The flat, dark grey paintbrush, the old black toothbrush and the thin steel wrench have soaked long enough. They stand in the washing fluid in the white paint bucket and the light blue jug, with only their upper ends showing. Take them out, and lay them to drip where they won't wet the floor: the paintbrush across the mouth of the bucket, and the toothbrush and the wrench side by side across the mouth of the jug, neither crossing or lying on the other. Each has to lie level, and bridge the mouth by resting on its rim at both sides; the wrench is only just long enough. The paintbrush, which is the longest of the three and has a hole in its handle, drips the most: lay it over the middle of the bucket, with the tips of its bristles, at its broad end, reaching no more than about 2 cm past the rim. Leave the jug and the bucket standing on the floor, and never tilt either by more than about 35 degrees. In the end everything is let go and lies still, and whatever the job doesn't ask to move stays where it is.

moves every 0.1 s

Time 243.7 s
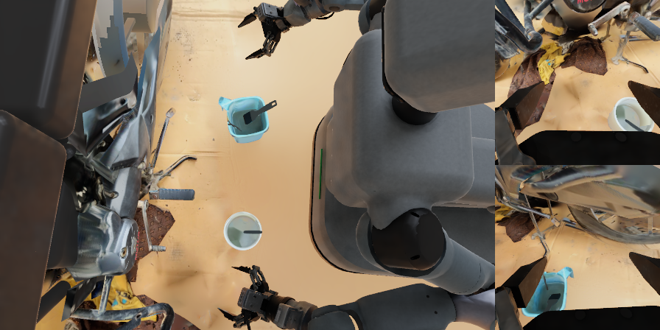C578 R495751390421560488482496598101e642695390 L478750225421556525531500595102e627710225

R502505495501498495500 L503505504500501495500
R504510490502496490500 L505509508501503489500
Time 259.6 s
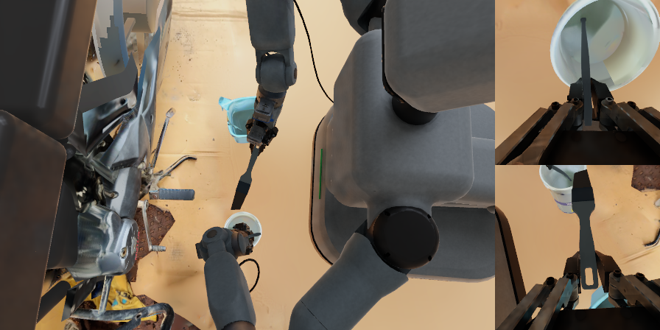C578 R507786321481589458407497536020e506654417 L500808258524596512477494597010e498666191

R500505505501498500490 L505473500501503502490
R500511509502496500490 L505467501502505503490
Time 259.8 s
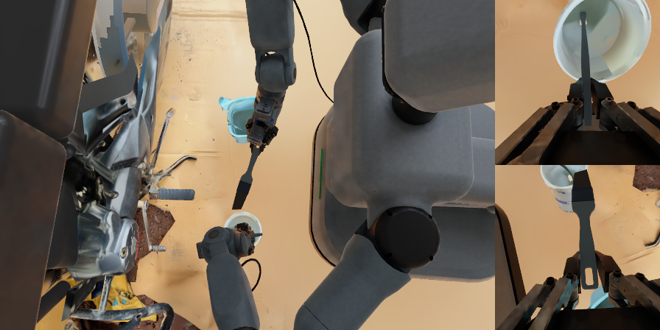C578 R508787322482589458406497534020e505654417 L501802257523597512479493598010e501663188

R497516513501492501490 L503462500502507505490
R496518513499489502490 L502459500503509506490e530486477
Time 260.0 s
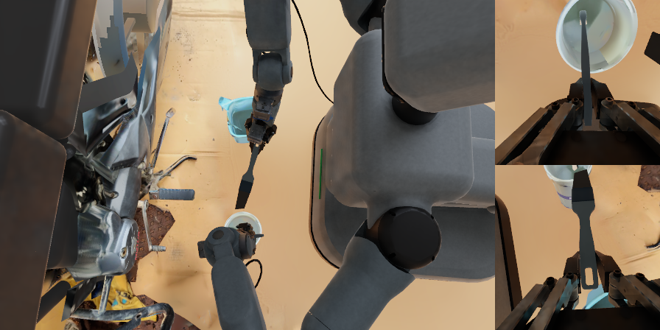C578 R507790324485589457404496526020e505654416 L501795257520597512485491598010e505659184

R493518512498487503490 L500458502504511507490e534488476
R491516507496485504490 L495458505505512508490
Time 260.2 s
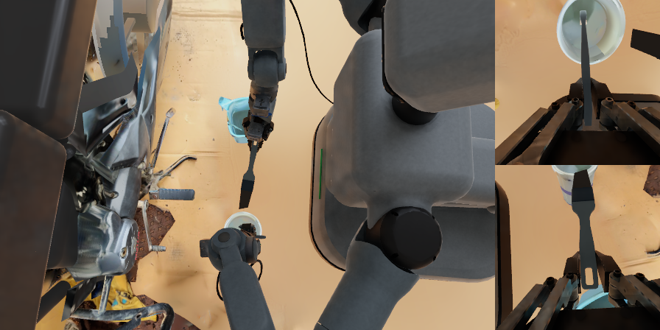C578 R506793326487587452401494516020e504654415 L501786257516598513494488599010e512657179

R484510495494484503490 L484464511506510509490
R478504486494483501490e489504488 L474471514506507508490
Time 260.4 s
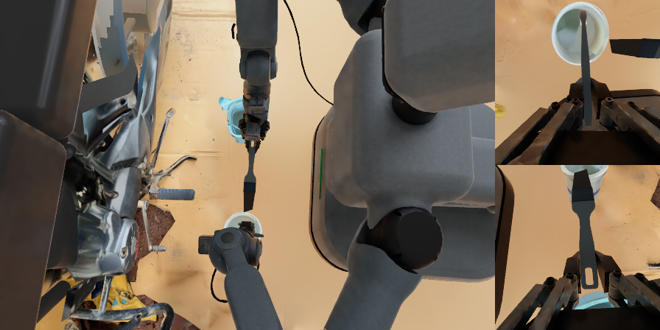C578 R503795324493585447400494503020e502654413 L498780259512598516501484599010e516655177

R470499472494485501490e485506482 L470484502505507509490
R467497463494488500490 L468494489503507511490
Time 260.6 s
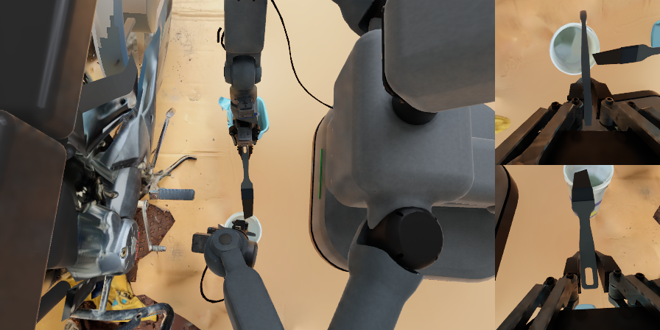C578 R498794318499582443400494493020e499656409 L491777259505598519508481598010e519654175

R473501457492490499490 L475500481500505510490
R477506457491493498490 L479501481499504510490
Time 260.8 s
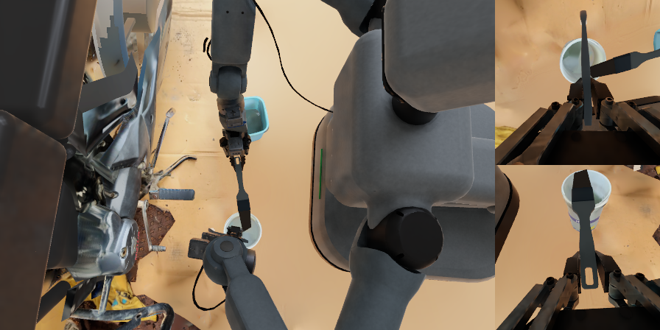C578 R493795309505578438401495486020e494659403 L485777255498598518513482598010e523655173

R486514461491495497490 L487502484499502507490
R489517463490497497490 L493502488499500505490e508495497
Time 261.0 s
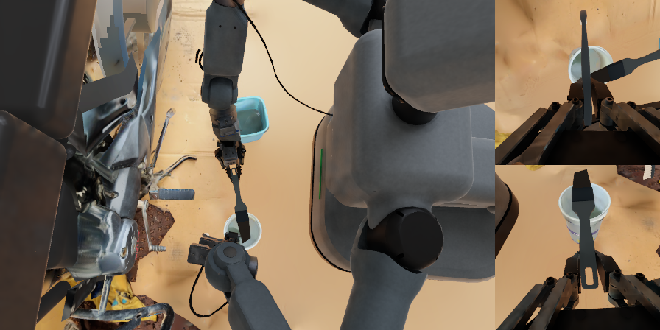C578 R491797301509574433402496482020e492665398 L483777252493598517515484598010e526655172

R493521473492497497490 L496501495e501493500
R495522482493497498490 L500500499
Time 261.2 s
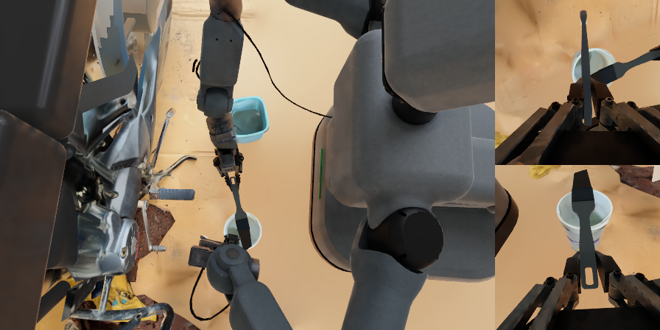C578 R490801296513569429402497480020e491672394 L482777251492598517515485598010e527654172

R495513491496499500490e496514485
R497506498e496502491
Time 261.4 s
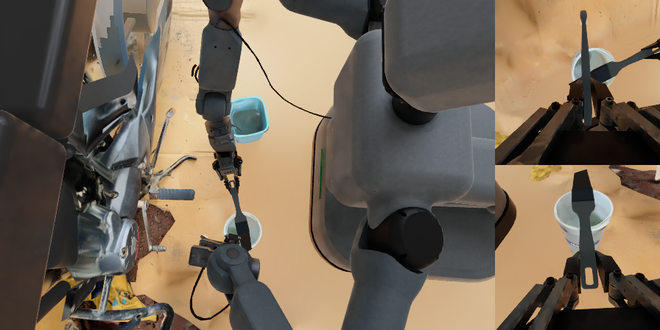C578 R490804294513568428402497479020e490675392 L482777251492598517515485598010e526654172

R498501500
R498500501
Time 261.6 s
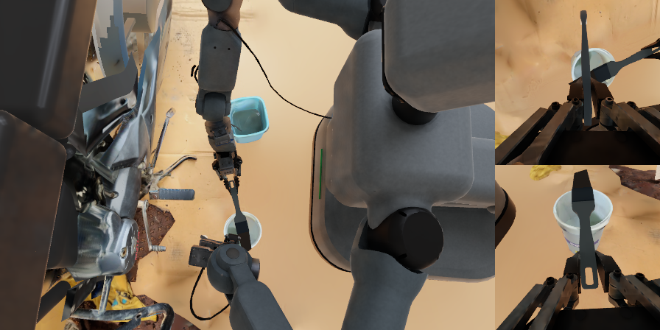C578 R489804294513568428402496479020e490675391 L482777251492598517515485598010e526654172

hold
hold
R499505501
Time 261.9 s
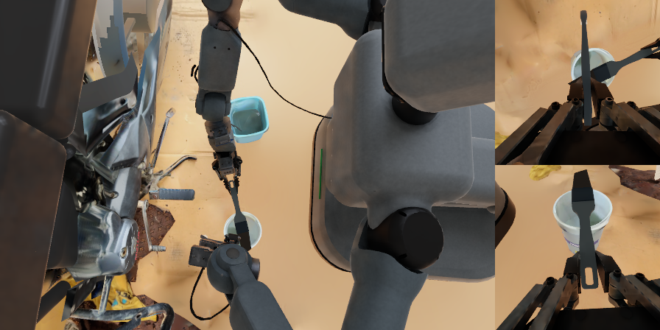C578 R489804294513568428402496479020e490675391 L482777251492598517515485598010e526654172

R499511502
R500514501
